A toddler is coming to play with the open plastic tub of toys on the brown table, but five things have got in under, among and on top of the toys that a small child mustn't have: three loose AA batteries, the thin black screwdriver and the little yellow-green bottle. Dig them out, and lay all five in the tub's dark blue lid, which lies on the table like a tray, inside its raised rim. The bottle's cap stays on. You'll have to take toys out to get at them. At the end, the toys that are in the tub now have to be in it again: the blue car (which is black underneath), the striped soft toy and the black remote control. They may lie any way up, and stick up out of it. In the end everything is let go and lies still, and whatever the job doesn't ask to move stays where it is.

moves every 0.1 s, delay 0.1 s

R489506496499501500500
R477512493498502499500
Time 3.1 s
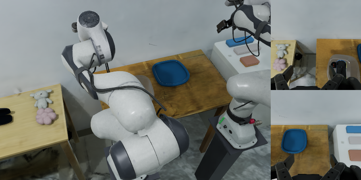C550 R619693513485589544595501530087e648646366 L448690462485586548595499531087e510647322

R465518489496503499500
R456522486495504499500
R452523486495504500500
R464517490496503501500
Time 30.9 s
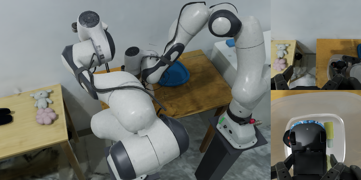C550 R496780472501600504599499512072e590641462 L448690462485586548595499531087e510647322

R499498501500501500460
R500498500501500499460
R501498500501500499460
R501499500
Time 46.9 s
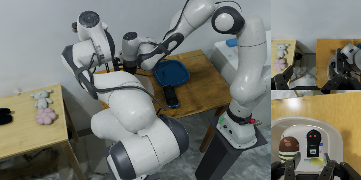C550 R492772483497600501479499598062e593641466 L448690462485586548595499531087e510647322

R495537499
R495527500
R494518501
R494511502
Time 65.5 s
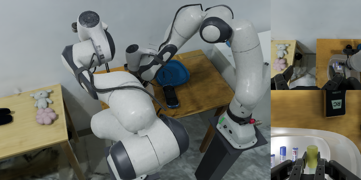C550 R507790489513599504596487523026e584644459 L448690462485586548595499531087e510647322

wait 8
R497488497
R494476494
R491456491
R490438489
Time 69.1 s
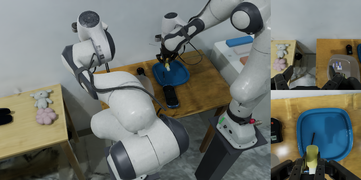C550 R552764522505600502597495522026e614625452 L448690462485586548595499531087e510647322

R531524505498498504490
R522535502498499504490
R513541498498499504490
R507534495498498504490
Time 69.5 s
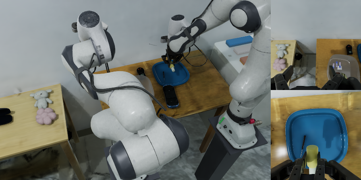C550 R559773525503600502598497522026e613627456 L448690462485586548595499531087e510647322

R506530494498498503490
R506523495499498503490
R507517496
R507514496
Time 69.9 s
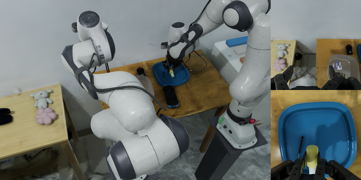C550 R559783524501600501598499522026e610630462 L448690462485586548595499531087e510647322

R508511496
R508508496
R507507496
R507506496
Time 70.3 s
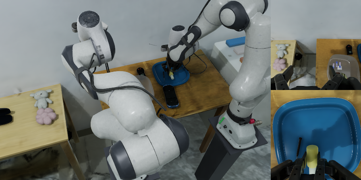C550 R559787523500600500598500521026e609633465 L448690462485586548595499531087e510647322

R507506496
R507505496
R507503497
R507500497
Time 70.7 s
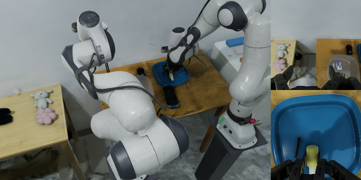C550 R559790523500600500598500521026e608634466 L448690462485586548595499531087e510647322

R507497497
R507497497
R507497497
R507497497
R507497497500498500516
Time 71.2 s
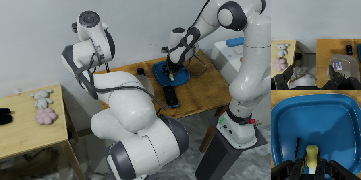C550 R559790523500600500597500523026e608634466 L448690462485586548595499531087e510647322

R506497496500499500516
R506497496500499500516
R506497496500500500511
R503496497
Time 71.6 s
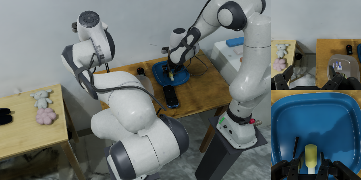C550 R561790523500600500597500523042e608634466 L448690462485586548595499531087e510647322

R500494499
R499494500
R499495500
R499498499
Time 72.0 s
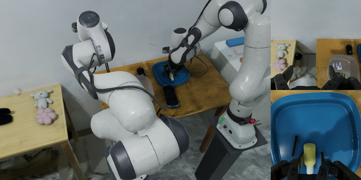C550 R561789523500600501597500523042e609633466 L448690462485586548595499531087e510647322

hold
R499502498
R499502499
R499502499
R498501499
R499501499
R498501499
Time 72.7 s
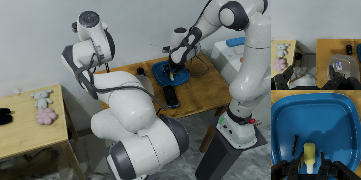C550 R561789522500600501597500523042e609633465 L448690462485586548595499531087e510647322

R498501500
R498501500
R498501501
hold
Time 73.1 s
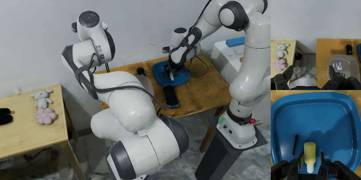C550 R561789522500600501597500523042e609633465 L448690462485586548595499531087e510647322

hold
hold
hold
hold
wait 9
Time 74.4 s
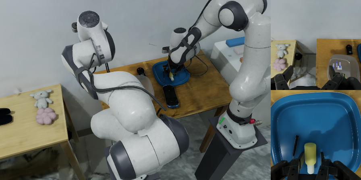C550 R561789522500600500597500523042e609633465 L448690462485586548595499531087e510647322

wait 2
R501486500
R501473500
R501451499
R501432498500501501500
R493423491
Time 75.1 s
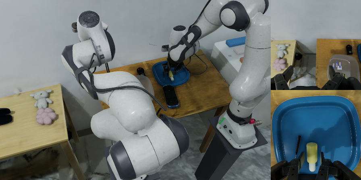C550 R559782523499600499597501523042e611630461 L448690462485586548595499531087e510647322

R485422484501502502500
R476443476501502502481
R470465471501502502481
R467484469501503501482
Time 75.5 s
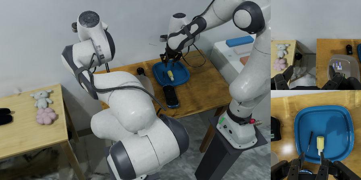C550 R552763519496600499597504523027e615624450 L448690462485586548595499531087e510647322

R466496468501504501500
R465500469501505501500
R463500472501505501500
R461500474501505501500
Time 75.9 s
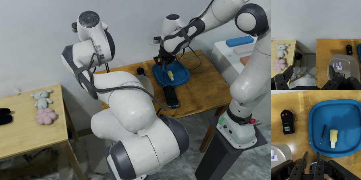C550 R541761509496600499597505523023e614623447 L448690462485586548595499531087e510647322

R459500476501505501500
R457501478501505502500
R457502479501505501500
R457503479501505501500
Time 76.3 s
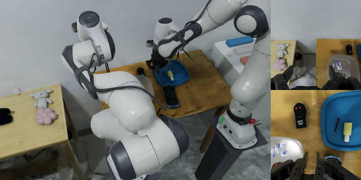C550 R529761500494600498598506521023e611624446 L448690462485586548595499531087e510647322

R456503479502504501500
R456503480502504501500
R458503481503504501500
R461503484503504501500
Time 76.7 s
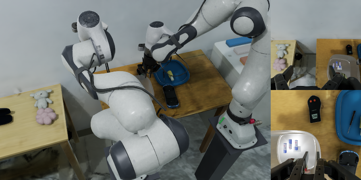C550 R516761492492600497598508519023e606626447 L448690462485586548595499531087e510647322

R469503489503503500500
R474505494503503500500
R478506498503503500500
R481507501503503500500
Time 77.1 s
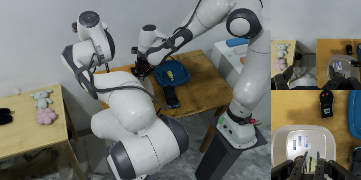C550 R507762487492600498598509518023e602628448 L448690462485586548595499531087e510647322

R483507502503503500500
R485507502503503500500
R486506502503503501500
R487505503503503501500
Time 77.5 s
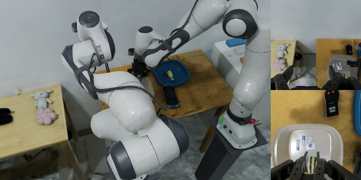C550 R503763485491600497598509518023e600629450 L448690462485586548595499531087e510647322

R488504503503503501500
R489504503503503500500
R491503503503503500500
R493503504504503500500
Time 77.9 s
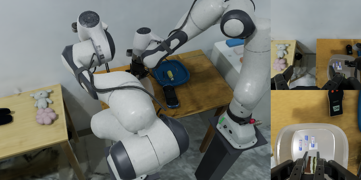C550 R501764485490599497598510517023e598630450 L448690462485586548595499531087e510647322

R496502505504503500500
R497502506504503500500
R498501506503503500500
R498501506503502500500
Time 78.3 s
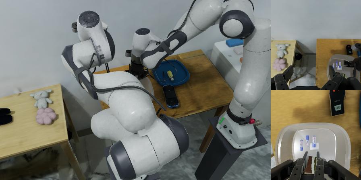C550 R500764485491600498598510517023e598631451 L448690462485586548595499531087e510647322

R498501505503502500500
R499501504
R500501502
hold
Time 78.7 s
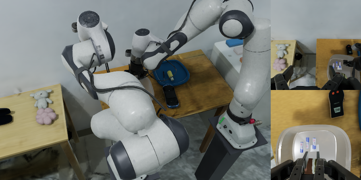C550 R499765486490600500598509515023e597631451 L448690462485586548595499531087e510647322

hold
hold
hold
R497510502
R493519503
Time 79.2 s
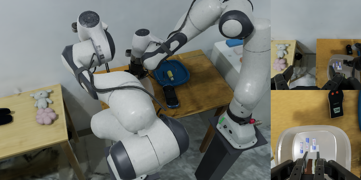C550 R500765486490600501598509515023e596632451 L448690462485586548595499531087e510647322

R492534502
R491544501
R493540500
R495537500
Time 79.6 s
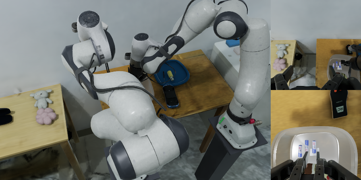C550 R498775486491600501598509515023e592635454 L448690462485586548595499531087e510647322

R497530500
R498524500
R499520500
R499514500
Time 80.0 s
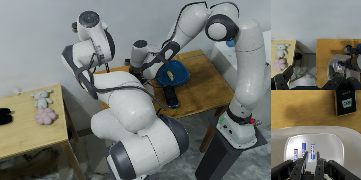C550 R498785486491600500598509515023e587640457 L448690462485586548595499531087e510647322

R499508500
R499503500
hold
hold
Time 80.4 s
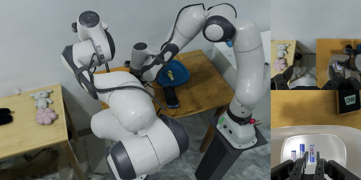C550 R498786486491600500598509515023e586642458 L448690462485586548595499531087e510647322

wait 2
R500503500
R500506500
R500508500
R500511499
R499512499
R499513500
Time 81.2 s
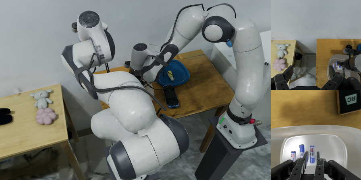C550 R498788486491600501598509515023e585643458 L448690462485586548595499531087e510647322

R498509500
R498506501
R498503501
R499502501
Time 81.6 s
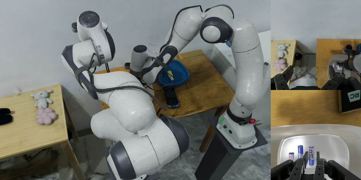C550 R497790486491600501598509515023e584644459 L448690462485586548595499531087e510647322

hold
hold
hold
R500501500500501500476
R500501500500501500476
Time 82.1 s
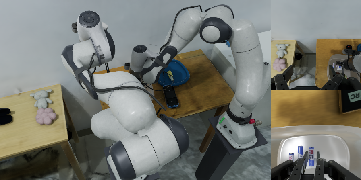C550 R497790486491600501598509515018e584644459 L448690462485586548595499531087e510647322

R500501500500500500477
R500501499500500500487
R500501499500500500487
R500501499499500500487
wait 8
R502487497
R503474495
R505453493
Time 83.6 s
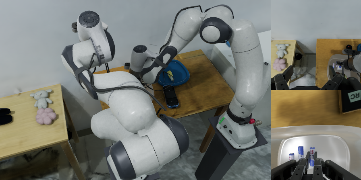C550 R497789486490600500599510514013e586642458 L448690462485586548595499531087e510647322

R509433493500500499490
R519419498
R521433499
R532434501501498498490
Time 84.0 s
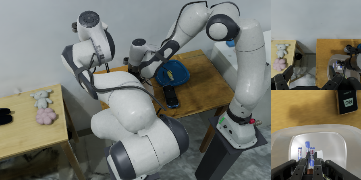C550 R496774486490600500599509513013e591637455 L448690462485586548595499531087e510647322

R543454506501498497490
R552466511501498497490
R557475515
R560483516
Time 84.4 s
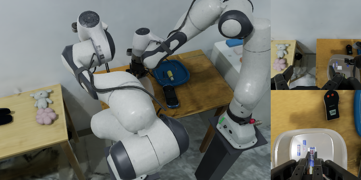C550 R505765490493600500599507513013e599630451 L448690462485586548595499531087e510647322

R560487516
R559488517
R545488511
R544488512502499500490
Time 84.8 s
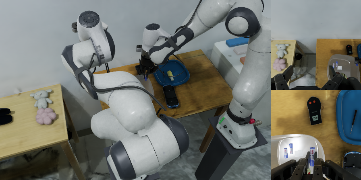C550 R519764496494600499599506513013e605627449 L448690462485586548595499531087e510647322

R544488513
R549488516
R541488512
R543488513502498500490
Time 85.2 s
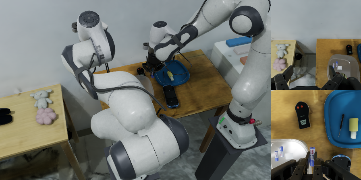C550 R530764502496600500599504513013e610625448 L448690462485586548595499531087e510647322

R545488513
R549489515
R541489511
R542489512
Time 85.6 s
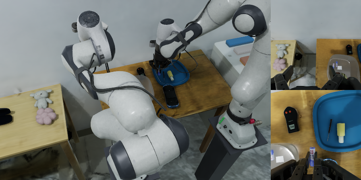C550 R539764507497600500599503514013e613624447 L448690462485586548595499531087e510647322

R543488512
R548488514502499500490
R540488510
R541489511
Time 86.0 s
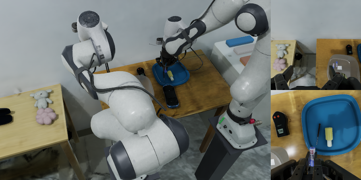C550 R550764513497600500599503513013e616623447 L448690462485586548595499531087e510647322

R543489511
R548489514
R540489510
R538497509502499500490
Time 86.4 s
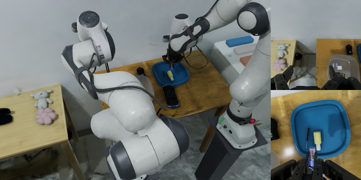C550 R560764519498600500599502514013e618622447 L448690462485586548595499531087e510647322

R537505508
R538512509
R532524507
R524535505502498499490
